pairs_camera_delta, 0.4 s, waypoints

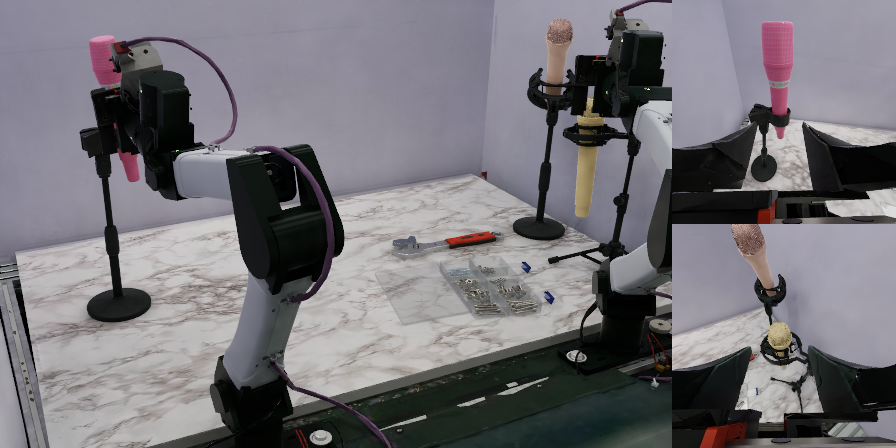R 469 -220 1371, 6 -34 94, 100 1 -6, 84. L -315 -161 1185, -48 -51 71, 87 -28 39, 68. Camera 671, 0 -92 -39

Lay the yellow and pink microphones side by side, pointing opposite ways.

R: position x=+1 y=+11 z=+60 rotation rx=-1.6 ry=+0.2 rz=-0.5 grip=-1 | L: position x=-32 y=-24 z=+43 rotation rx=-0.3 ry=+0.3 rz=+0.0 grip=+1
